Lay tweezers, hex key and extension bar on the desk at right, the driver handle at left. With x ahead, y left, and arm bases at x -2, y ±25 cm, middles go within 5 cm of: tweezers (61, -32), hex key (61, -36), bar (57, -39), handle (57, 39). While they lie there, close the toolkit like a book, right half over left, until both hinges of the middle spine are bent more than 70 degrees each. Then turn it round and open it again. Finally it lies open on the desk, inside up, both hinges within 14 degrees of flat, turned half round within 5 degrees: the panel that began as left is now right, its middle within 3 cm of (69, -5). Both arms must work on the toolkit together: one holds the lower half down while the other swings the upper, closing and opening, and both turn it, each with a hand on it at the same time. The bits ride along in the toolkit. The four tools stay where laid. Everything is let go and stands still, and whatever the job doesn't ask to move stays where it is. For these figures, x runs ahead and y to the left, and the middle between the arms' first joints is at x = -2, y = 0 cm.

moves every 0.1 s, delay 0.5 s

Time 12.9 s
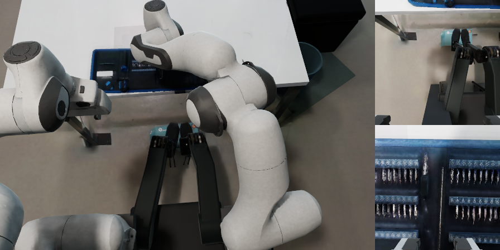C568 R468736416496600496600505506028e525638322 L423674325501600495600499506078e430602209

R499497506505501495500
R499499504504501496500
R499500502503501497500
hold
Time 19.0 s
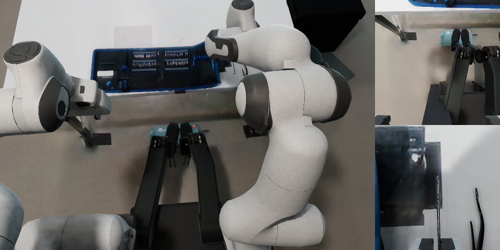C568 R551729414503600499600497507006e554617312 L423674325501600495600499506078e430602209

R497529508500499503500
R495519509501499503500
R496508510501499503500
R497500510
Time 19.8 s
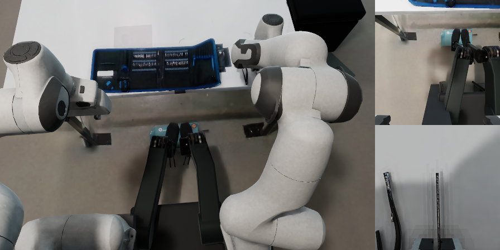C568 R571745412502600499600498507006e562624317 L423674325501600495600499506078e430602209

R497493508501499502512
R497493508
R497494507
R499496504
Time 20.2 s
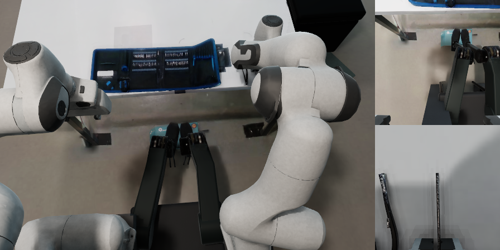C568 R571745413502600499600498507009e562625318 L423674325501600495600499506078e430602209

hold
hold
hold
hold
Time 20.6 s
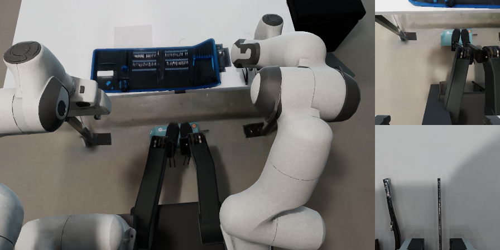C568 R570744414501600500600499508021e562625318 L423674325501600495600499506078e430602209

hold
hold
hold
R499483500 L502516520500500500496
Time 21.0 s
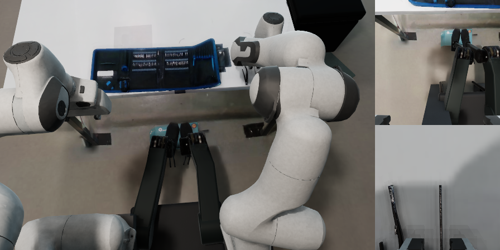C568 R570743415500600500600500508021e562625318 L423674325501600495600499506078e430602209

R499466500 L503532541
R491454498 L505547560501500500494
R483446495 L507560571
R459454488 L509564577498500500495
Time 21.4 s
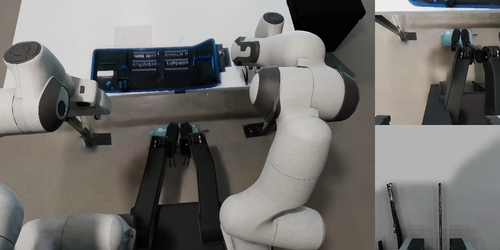C568 R570743415500600500600500508021e561625318 L423674325501600495600499506078e430601210

R439465482 L510563580497500499495
R422477477 L510561581
R414485472 L510559581498499499500
R414489473 L509558581499499499495
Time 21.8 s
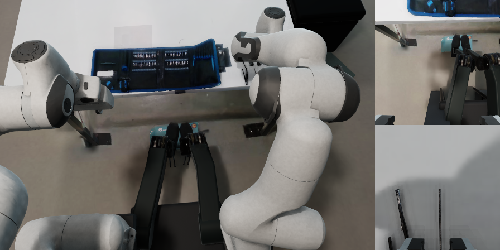C568 R568734417500600500600500509021e559622316 L423685338500600500600500505068e429597225

R417489476 L509558581500499500495
R422490486501503499500 L509558580500499500492
R424492495502503499500 L508559579
R426496507502503498500 L507558570
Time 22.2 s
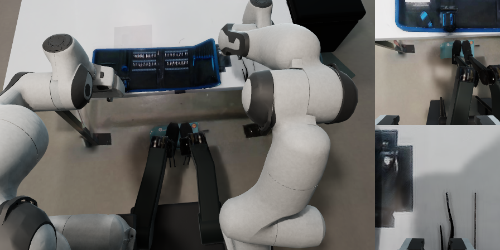C568 R549727415499600500599501510021e553618312 L424700356500600499600500504063e428595249

R425499519502504498500 L505557561501499501500
R425505529502504498500 L504554544
R424510536503503498500 L502551529
R424513540503503497500 L501535517
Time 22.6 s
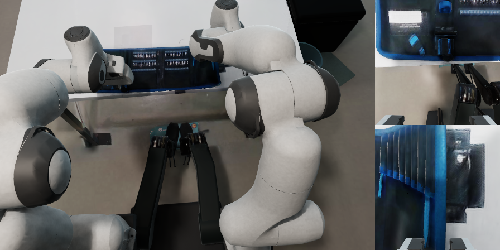C568 R518725412498600500599502510021e543617311 L427717378501600499600499504055e427602278

R424514541503503497500 L500520511
R426514541504504497500 L500508508
R429513541504504497500 L500501507
R446520537504504497500 L500500505
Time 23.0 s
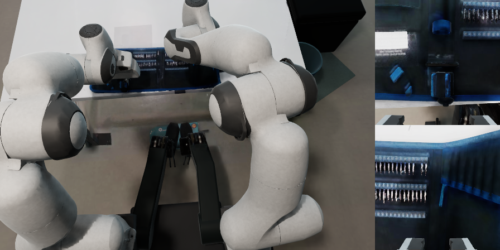C568 R497724416497600501600503509021e536623314 L428731389502600500600498504055e427610293

R462526533504504497500 L500502503
R484535527504504497500 L500504501
R498540523504505497500 L499504500
R506529518504505497500 L499504500
